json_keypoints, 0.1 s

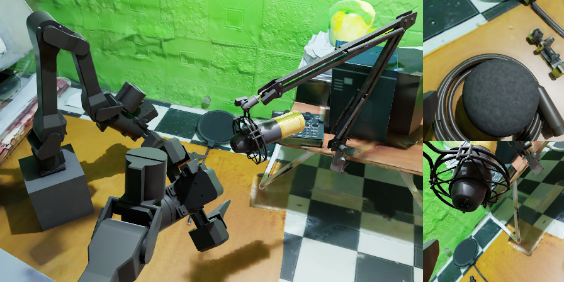R 237 -145 379, 87 38 -31, 12 -77 -63, 85. L 303 341 91, 64 10 -76, 15 -99 0, 86. Camera -22 -620 927, 36 67 -64, 88 -47 0
{"right": {"points": [132.1, -191.3, 415.9, 230.5, -105.0, 411.9, 242.9, -185.8, 346.3]}, "left": {"points": [226.1, 328.7, 181.6, 311.4, 288.4, 90.4, 295.3, 393.2, 90.7]}}

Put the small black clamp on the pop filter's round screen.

{"right": {"points": [132.1, -191.1, 415.9, 230.5, -104.4, 412.1, 242.8, -186.2, 345.7]}, "left": {"points": [245.1, 308.1, 208.8, 328.2, 274.7, 112.9, 300.0, 376.9, 111.5]}}
